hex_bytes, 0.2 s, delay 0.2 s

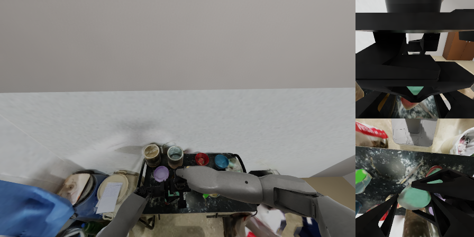R 14 769 214, 0 100 0, -100 0 -9, 71. L 7 771 214, 100 3 9, 9 0 -100, 69. Base. Camera 897, 0 67 74, 100 0 0

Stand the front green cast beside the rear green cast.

8008008008018018070A0800800800800800800AF3800800800
